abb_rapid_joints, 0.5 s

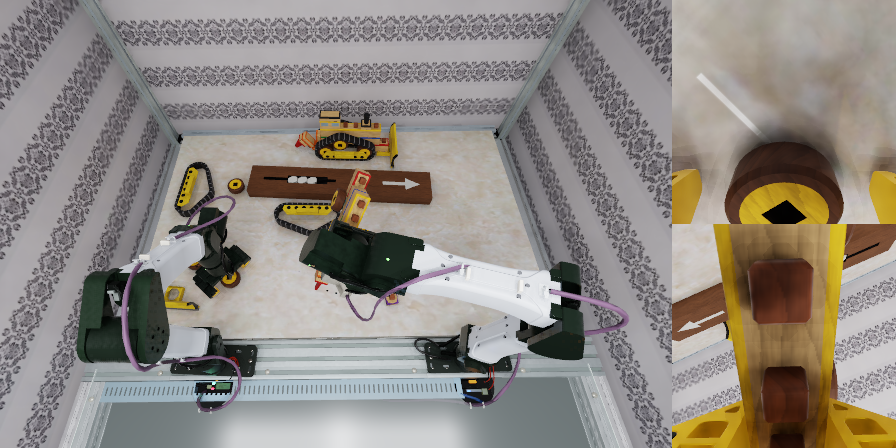R joints 71 86 82 -57 47 -100, 220 -19 253, 79 9 -60, 17 92 35, 31. L joints 2 81 39 -46 0 -51, 209 302 15, 2 1 -100, 76 -64 1, 85. Camera -102 2 848, 49 1 -87, -1 -100 -1
T_ROB_R: MoveAbsJ [71.3,85.9,82.0,-57.2,46.8,-100.4], vmax, fine, tool0;
T_ROB_R: g_MoveTo 31.3;
T_ROB_L: MoveAbsJ [1.6,81.3,39.1,-46.0,0.0,-51.1], vmax, fine, tool0;
T_ROB_L: g_MoveTo 84.9;

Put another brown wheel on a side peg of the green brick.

T_ROB_R: g_MoveTo 0.0;
T_ROB_L: MoveAbsJ [1.5,81.7,39.1,-46.6,0.0,-51.2], vmax, fine, tool0;
T_ROB_L: g_MoveTo 85.7;
